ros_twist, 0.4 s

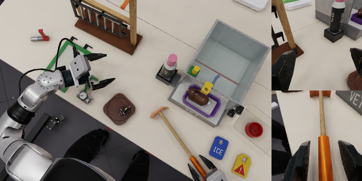R 215 -214 34, 38 83 -40, 91 -41 0, 41. L 312 168 118, 77 -59 -24, -61 -80 0, 76. Camera 145 -36 849, 20 12 -97, 52 -85 0

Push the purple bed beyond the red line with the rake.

right_twist: {linear: {x: 0.000, y: 0.003, z: -0.003}, angular: {x: -0.01, y: 0.01, z: 0.00}}
right_gripper: {position: 0.000}
left_twist: {linear: {x: 0.000, y: 0.000, z: 0.000}, angular: {x: 0.00, y: 0.00, z: 0.00}}
left_gripper: {position: 0.076}
